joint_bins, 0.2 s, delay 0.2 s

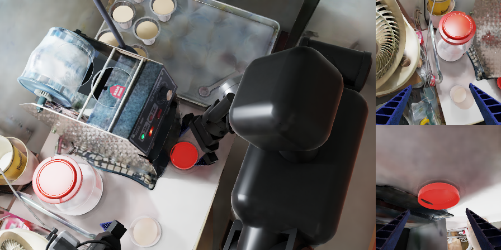R joints -2 -29 39 -140 -16 81 93, 240 -32 49, 31 36 -88, -75 66 0, 102. L joints 35 91 60 -136 92 67 64, 352 322 314, 58 -15 -80, -25 -97 0, 103. Camera 139 238 1221, 11 -28 -95, -93 -36 0

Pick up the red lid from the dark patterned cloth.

129 129 130 137 130 119 126 255 128 128 128 128 128 128 128 255
